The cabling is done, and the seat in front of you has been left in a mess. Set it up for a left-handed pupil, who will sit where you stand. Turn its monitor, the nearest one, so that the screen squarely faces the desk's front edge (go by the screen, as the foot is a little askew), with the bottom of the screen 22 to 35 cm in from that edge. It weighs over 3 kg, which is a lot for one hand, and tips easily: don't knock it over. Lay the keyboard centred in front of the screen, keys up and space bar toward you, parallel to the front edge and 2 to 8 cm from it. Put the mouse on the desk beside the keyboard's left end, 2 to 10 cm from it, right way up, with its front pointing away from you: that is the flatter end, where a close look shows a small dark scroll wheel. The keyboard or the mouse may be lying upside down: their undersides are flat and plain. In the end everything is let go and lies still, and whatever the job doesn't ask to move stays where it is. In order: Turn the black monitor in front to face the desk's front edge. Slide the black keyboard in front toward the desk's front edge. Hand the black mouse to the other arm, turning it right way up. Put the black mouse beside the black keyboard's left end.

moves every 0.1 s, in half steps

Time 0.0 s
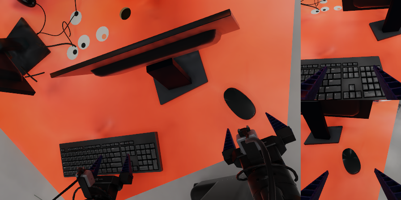C565 R483689250466558574591502540103e533624143 L381689222492558581599499511103e396625103

R503496514504494500500
R507494529509488499500
R516488556519476495492
R521484576526466496492
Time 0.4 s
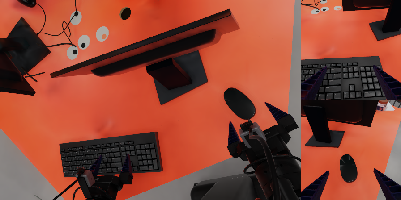C565 R485687258457551574585497552098e544622154 L381689222492558581599499511103e396625103

R529478601534456492487
R534476616539450490491
R537474624541448491487
R536478621539448490491
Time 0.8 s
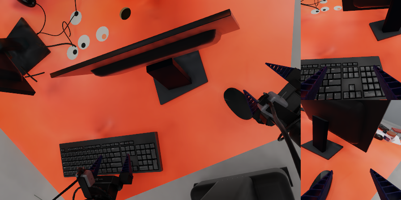C565 R490680281432533565561476576082e564612190 L381689222492558581599499511103e396625103

R529484614534454490488
R519490605532460492492
R497498590524470495490
R481502577517480496493
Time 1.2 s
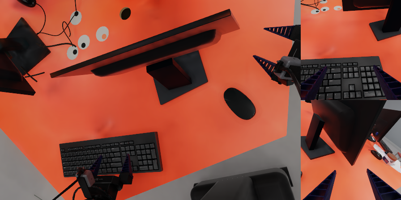C565 R491678301417524551538457582068e560611216 L381689222492558581599499511103e396625103

R465506553510488498493
R462510539
R469510522
R479506515
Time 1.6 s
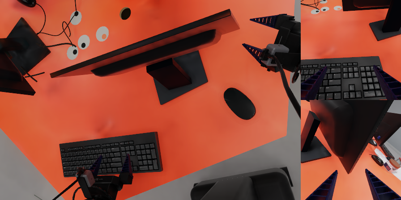C565 R485680308416523548535455582063e554616223 L381689222492558581599499511103e396625103

R492504510
R497502503
hold
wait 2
R492504503
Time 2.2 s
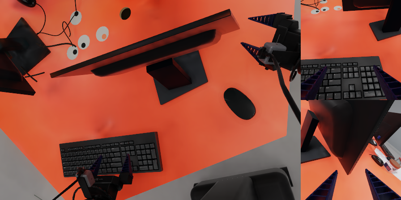C565 R484680309416523549535455582063e553617224 L381689222492558581599499511103e396625103

R486506507
R476508516500500500492
R470512520500500500492
R468510519500500500488
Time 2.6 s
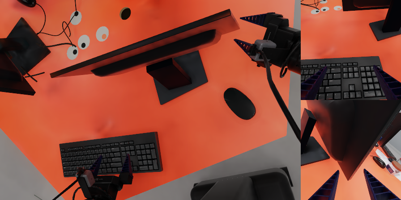C565 R478682312416523548535455582054e550619226 L381689222492558581599499511103e396625103

R473510517500500500492
R481506514500500500480
R487504510500502500484
R493502506501502498471
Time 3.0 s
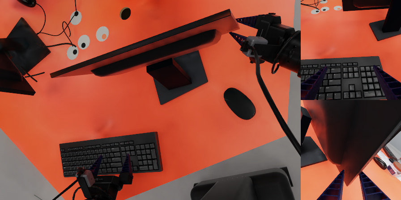C565 R475683315416524549535455582031e547621228 L381689222492558581599499511103e396625103

R494500500500500500478
R493500495500498500476
R493500497500498500476
R493500497500498500471
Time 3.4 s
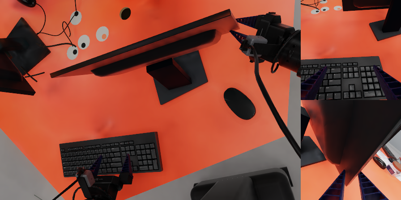C565 R475683315417524550536455582029e547621228 L381689222492558581599499511103e396625103

R493500497500498500471
R493500497502498501471
R493500497
R493500497
R493500497
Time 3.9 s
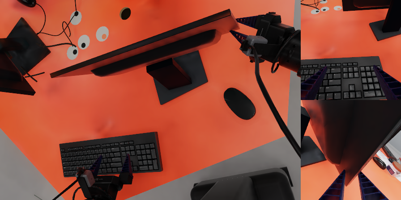C565 R475683315416524549535454582029e547621228 L381689222492558581599499511103e396625103

R493500497
R493500497
R493500497
R493500497
R493500497
R493500497
R493500497
R493500497
R493500497
R491498496
R491496496
R489490495501498498490
R485486494502498496490
R483480493502498496490
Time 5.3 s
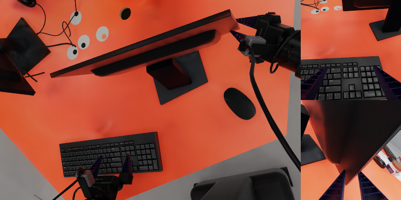C565 R475683315418527550534453581029e548619228 L381689222492558581599499511103e396625103

R482476492503496497490
R480474490
R482478486504500502490
R487482479503502503490
